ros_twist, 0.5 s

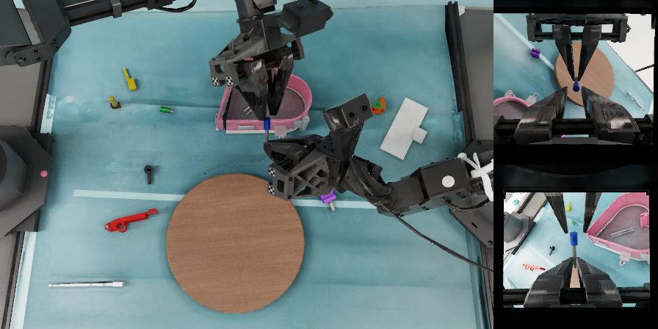R 34 -25 164, 51 70 -51, 54 -72 -44, 5. L 78 -17 199, -77 -25 -59, -56 71 43, 21. Camera -184 37 815, 27 -3 -96, 2 -100 4

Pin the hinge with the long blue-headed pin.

right_twist: {linear: {x: 0.000, y: 0.000, z: 0.000}, angular: {x: 0.00, y: 0.00, z: 0.00}}
right_gripper: {position: 0.000}
left_twist: {linear: {x: -0.002, y: 0.001, z: 0.000}, angular: {x: 0.00, y: 0.00, z: 0.00}}
left_gripper: {position: 0.020}
